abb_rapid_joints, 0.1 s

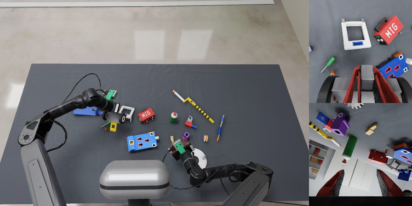R joints -2 127 -28 -101 -88 59, 363 -184 134, 83 22 -52, -42 85 -31, 64. L joints -38 150 -89 2 66 -43, 534 144 184, 16 -33 -93, -32 -91 27, 14. Camera 65 -30 1208, 45 -3 -89, -3 -100 2
T_ROB_R: MoveAbsJ [-1.7,126.8,-27.6,-101.4,-87.7,59.3], vmax, fine, tool0;
T_ROB_R: g_MoveTo 63.9;
T_ROB_L: MoveAbsJ [-38.3,150.3,-88.6,2.2,65.6,-43.0], vmax, fine, tool0;
T_ROB_L: g_MoveTo 14.0;

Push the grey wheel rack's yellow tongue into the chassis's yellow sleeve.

T_ROB_R: MoveAbsJ [-3.2,129.7,-29.8,-105.7,-87.6,58.1], vmax, fine, tool0;
T_ROB_R: g_MoveTo 62.5;
T_ROB_L: MoveAbsJ [-38.4,151.6,-88.6,2.7,64.0,-47.1], vmax, fine, tool0;
T_ROB_L: g_MoveTo 0.0;
